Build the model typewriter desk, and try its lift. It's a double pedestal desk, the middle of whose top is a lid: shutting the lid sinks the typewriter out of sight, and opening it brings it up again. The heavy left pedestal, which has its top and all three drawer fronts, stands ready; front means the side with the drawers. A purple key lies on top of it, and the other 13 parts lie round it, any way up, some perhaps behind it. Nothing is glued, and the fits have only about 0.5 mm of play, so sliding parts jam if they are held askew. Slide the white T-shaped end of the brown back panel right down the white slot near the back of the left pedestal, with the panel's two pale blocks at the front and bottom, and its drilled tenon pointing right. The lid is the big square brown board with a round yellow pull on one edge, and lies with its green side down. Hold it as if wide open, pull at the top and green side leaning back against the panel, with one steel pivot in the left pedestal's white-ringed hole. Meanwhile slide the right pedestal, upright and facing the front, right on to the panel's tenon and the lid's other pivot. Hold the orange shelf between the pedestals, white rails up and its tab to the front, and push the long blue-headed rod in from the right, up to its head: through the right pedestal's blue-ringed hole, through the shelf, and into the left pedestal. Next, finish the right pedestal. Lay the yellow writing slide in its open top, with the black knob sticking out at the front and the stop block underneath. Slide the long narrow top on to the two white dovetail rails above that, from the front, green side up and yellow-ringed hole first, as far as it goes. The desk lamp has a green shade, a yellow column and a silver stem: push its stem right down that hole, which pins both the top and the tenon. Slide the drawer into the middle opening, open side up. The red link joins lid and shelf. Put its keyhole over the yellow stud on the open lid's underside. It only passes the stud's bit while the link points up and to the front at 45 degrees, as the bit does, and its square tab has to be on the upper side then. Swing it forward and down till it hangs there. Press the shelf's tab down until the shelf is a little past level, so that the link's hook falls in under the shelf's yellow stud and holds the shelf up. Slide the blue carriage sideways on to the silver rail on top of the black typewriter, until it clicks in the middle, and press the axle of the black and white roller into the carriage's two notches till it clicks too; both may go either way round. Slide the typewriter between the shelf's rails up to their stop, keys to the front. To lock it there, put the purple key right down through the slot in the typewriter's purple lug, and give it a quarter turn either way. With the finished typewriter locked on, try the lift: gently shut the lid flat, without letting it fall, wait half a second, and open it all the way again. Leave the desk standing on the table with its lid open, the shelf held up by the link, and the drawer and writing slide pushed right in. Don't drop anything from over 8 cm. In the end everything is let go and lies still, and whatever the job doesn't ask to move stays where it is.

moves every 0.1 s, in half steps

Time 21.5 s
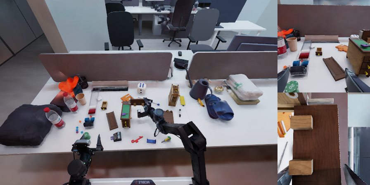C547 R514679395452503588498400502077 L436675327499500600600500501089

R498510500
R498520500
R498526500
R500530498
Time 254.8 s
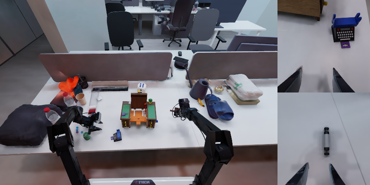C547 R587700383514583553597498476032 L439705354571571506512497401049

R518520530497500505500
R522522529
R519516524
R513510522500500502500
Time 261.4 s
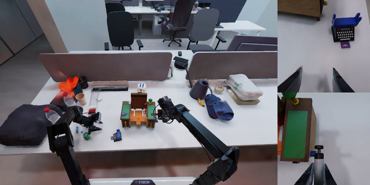C547 R545672359496587549600503503014 L439705354571571506512497401049

R452488474502492498490
R433488469500488498490
R459496479500494498490
R461500481500494498490
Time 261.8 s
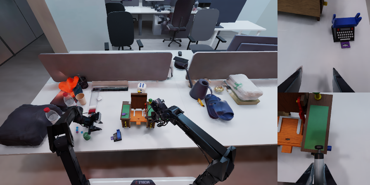C547 R534670354492587549599503510014 L439705354571571506512497401049

R451500481500492498490
R432500473500488498490
R457500484500494498490
R460502487502496498490
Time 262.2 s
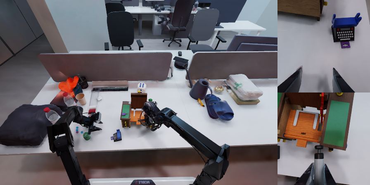C547 R523670350489587548598503518014 L439705354571571506512497401049

R450502487502494498490
R428506478502490498490
R456504486
R458508490502498498490
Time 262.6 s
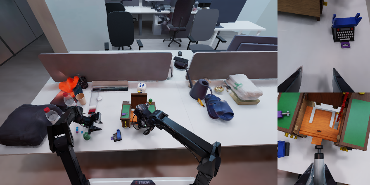C547 R512671347486587547597503524014 L439705354571571506512497401049

R448508491502498498490
R429514483502494498490
R456510490
R461512495502500498490
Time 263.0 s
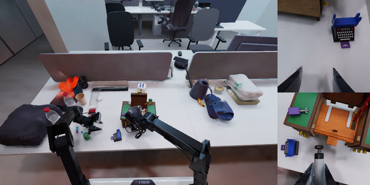C547 R502674344484587547596503528014 L439705354571571506512497401049

R451516497502500498490
R432524489502498498490
R456518492
R461520497502500500490
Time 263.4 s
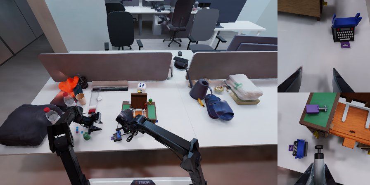C547 R491678343483587546595503530014 L439705354571571506512497401049

R454524502
R437536497
R459524496
R466528503
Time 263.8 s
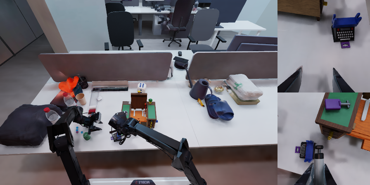C547 R481684341482587546595503531014 L439705354571571506512497401049

R461536509506506499490
R452552505506504497490
R467538498
R478528505504504501490
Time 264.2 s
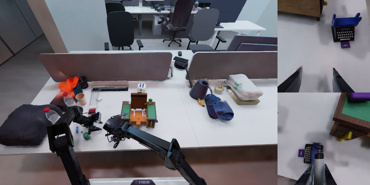C547 R474692341484587547595501531014 L439705354571571506512497401049

R486526512504508501490
R486534512504508501490
R489534508502506500490
R491522505
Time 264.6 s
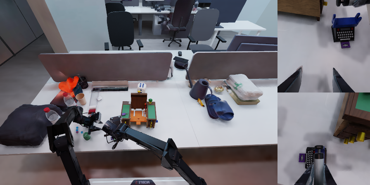C547 R471698342484586548596503528014 L439705354571571506512497401049

R495516505
R499514504
R501516506504504497490
R501516506504504497490
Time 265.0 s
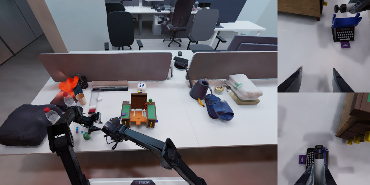C547 R470701342484586548596503527014 L439705354571571506512497401049

R501516504504504497490
R501516504
R503512504
R503506504
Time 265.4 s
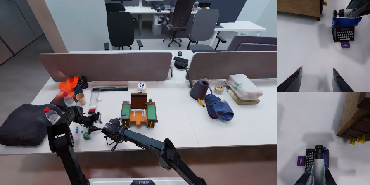C547 R470703342484586548596503527014 L439705354571571506512497401049

R503502504
R503500504
R503500504
R503500506
R503500504
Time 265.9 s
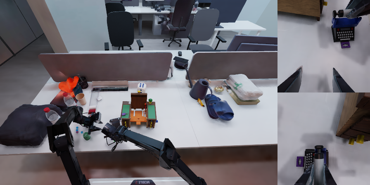C547 R470704343485586549597502526014 L439705354571571506512497401049

hold
hold
hold
hold
R500502502500502498490
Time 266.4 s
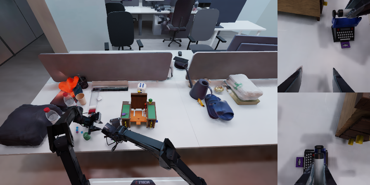C547 R470704343486586550597501526014 L439705354571571506512497401049

R498502502
R502504502
R502504500
hold
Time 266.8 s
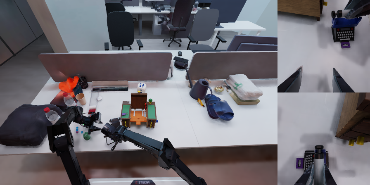C547 R470704343486586550597501525014 L439705354571571506512497401049

hold
hold
hold
R500506500
R500512500
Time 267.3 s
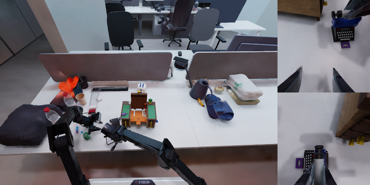C547 R470704343487586550597501525014 L439705354571571506512497401049

R500514500
R500516500
R500516500
R500514500
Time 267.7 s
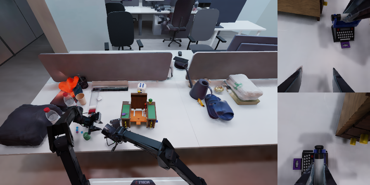C547 R470707343487586550597500525014 L439705354571571506512497401049

R500514500
R502514498498500498490
R502508498
R502508498
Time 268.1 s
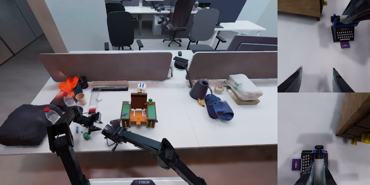C547 R470708343487585550597500524014 L439705354571571506512497401049

R502506498
R502506498
R502508498
R502508498
R502506498
R502506498
R500506498
R500506498
R500506498
R501506496
R502506498
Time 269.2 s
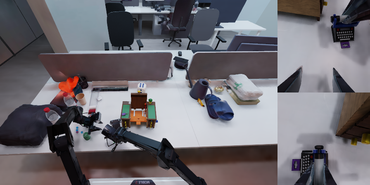C547 R470708343487585551597500524014 L439705354571571506512497401049

R500504498
R502504498
R502504500
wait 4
R500498500500500500490
R498496502502502502490
R498496502502502502514
R500496502502502500511
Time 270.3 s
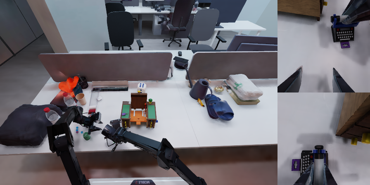C547 R470709343487586550597500524020 L439705354571571506512497401049

R500496502502500500509
R499488504
R495480507506502503500
R495480509506502503500
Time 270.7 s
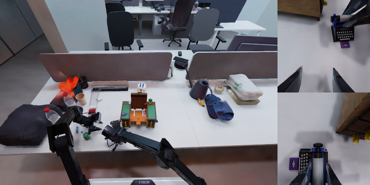C547 R471710343489586549597499524025 L439705354571571506512497401049

R499466494505500503500
R503454479
R506442469499496504500
R508444467497492505500
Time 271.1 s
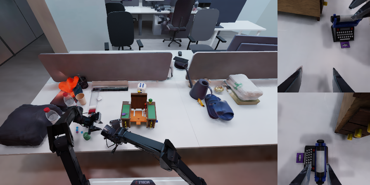C547 R471702340486586550597501525025 L439705354571571506512497401049

R526448472489482508500 L514498488500496500500
R539448478482472513500 L531496474502490498500
R547452491482470517500 L547494463503488495516
R549458503487472520500 L557494462505488495516
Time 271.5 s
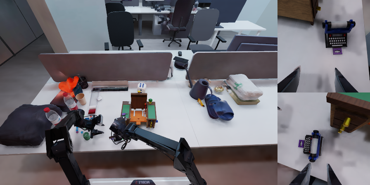C547 R480693337474589538592511537025 L445704347571570510517497402059

R541472502490476517500 L550496469505490495509
R541472502491474521508 L551502473505490493506
R549468507493472523508 L553510473505492491505
R544470508497478521505 L547508477503494494500
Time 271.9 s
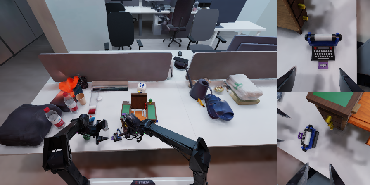C547 R491689339460587529585523547032 L455705340573567514522497402068

R544472512501478524506 L533508493503496494500
R547476508502474528505 L525512503503496494500
R544476510504478526500 L518514502
R545472516509480525500 L510506503
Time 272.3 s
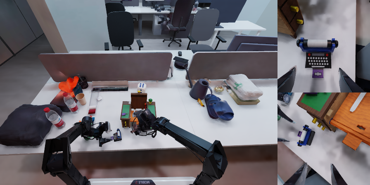C547 R502685342446580525576534556036 L459707339574565516524497403068

R548474514512476529500 L505500505
R544476512511480525500 L505498505
R545474516515480524508 L505498503
R546474514520478528508 L502500502
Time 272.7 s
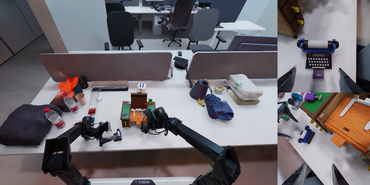C547 R513682345433570525565539565042 L459707339574565517524498403068

R538478513517482524505 L502500502
R540476515523484523500
R547474516528480524500
R538480513523486519500
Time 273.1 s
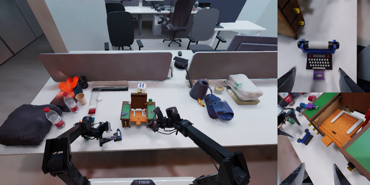C547 R523680349424558528556538574044 L459707339574565517524498403068

R536478513527484519505
R544476512531482522505
R560476522539484521500
R557476520541484521500
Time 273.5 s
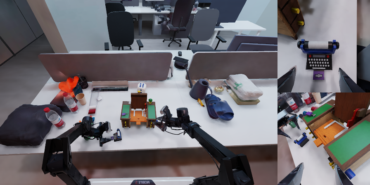C547 R534678354417544533548529583048 L460707339574565517524498403068

R529478508530486514500
R525480507528486510500
R527484506528486510500
R534488510528488510500
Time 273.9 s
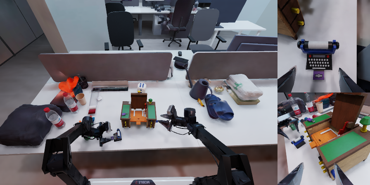C547 R541675356413533536543517589048 L460707339574565517524498403068

R516492502517490508500
R510490499515490506500
R512492500515490506500
R514494502515490506500
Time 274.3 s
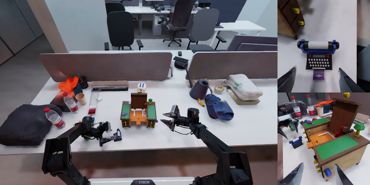C547 R545674358411528536540510591048 L460707339574565517524498403068

R512496500513490504500
R510494499513490504500
R506494497511492505500
R506492499511492505500
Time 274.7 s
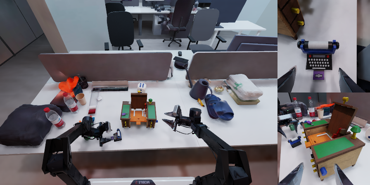C547 R548674359410525536538505592048 L460707339574565517524498403068

R506494499513492504500
R506496499509492505500
R501496496506492503500
R497498494503494504500
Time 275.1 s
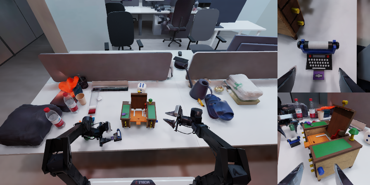C547 R549674359409523536537501593048 L460707339574565517524498403068

R495498495503494504500
R495498495502494502500
R495498493
R497498494
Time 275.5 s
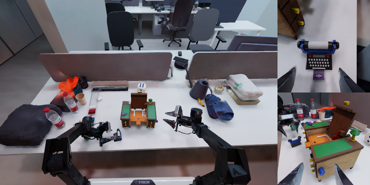C547 R549674359409522535536500593048 L460707339574565517524498403068

hold
hold
hold
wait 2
L510514503
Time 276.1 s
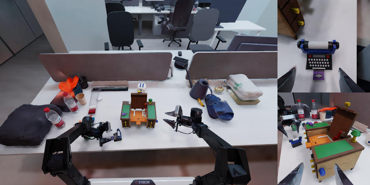C547 R548673359408521534535500594048 L460708339574565517524498403068

L517526506
L517526506
L513520506
L511518507
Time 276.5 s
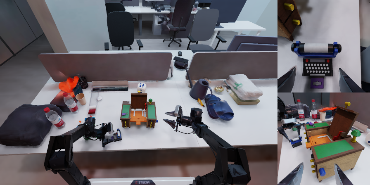C547 R548673359408521534534500594048 L463712340575564517523498403068

L509518507
L507516505
L506516503
L506516503
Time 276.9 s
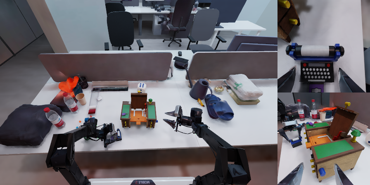C547 R548673359408521534535500594048 L465714340575564517523498403068

L505516505
L503514506
L501510504
L498506502
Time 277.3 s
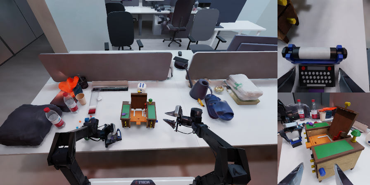C547 R548673359408521534534500594048 L466716341575564517523498403068

L496504501
L496504501
L496504501
L496502501
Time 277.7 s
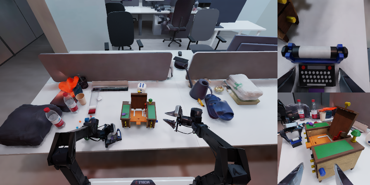C547 R548673359408521534534500594048 L466716341575564517524498403068

hold
hold
hold
L498500500502500502469
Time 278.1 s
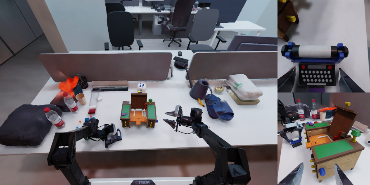C547 R548673359408521534534500594048 L466717341574565517524498403063

L500500500502500502469
L500500502502500502481
L500500502500500500486
L500500502500500500486
L500500502500500500486
L500484500498498502490
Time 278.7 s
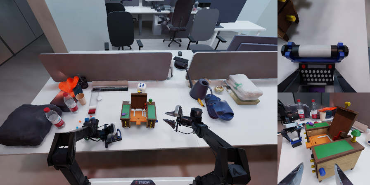C547 R548673359408521534534500594048 L466717341573566517524499403052

L502470498496498503490
L503452490489490508490
L503446481484484512490
L506436473480478517490
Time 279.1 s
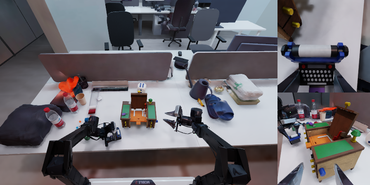C547 R548673359408521534534500594048 L466708339567572518531496405052

L508432469479474521490
L515422466481472523490
L519420463481470525490
L532412467485468524490
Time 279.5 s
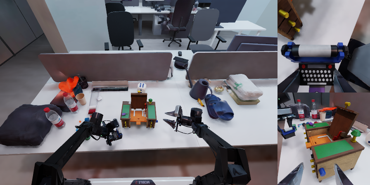C547 R548673359408521534534500594048 L469694334551584520546494411052

L543408472491466525490
L559412490499464520490
L570420507504462518490
L568446527510460511490
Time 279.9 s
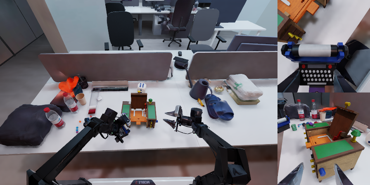C547 R548673359408521534534500594048 L482678333535589529561502421052

L560470538511460505490
L542484539510468503490
L543488547516466498490
L548492554520462495490
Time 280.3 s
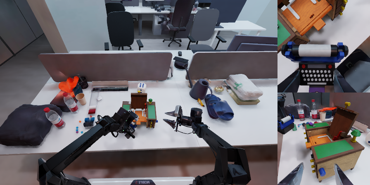C547 R548673359408521534534500594048 L491676339525588540575508435052

L551500560521458491490
L545502562523458489490
L537508562522458487490
L532510560522458487490
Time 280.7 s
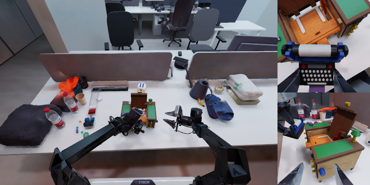C547 R548673359408521534534500594048 L499679347519583552587510452052

L528514557524458485490
L523518553524458485490
L513506537518470487490
L509506533517474490490
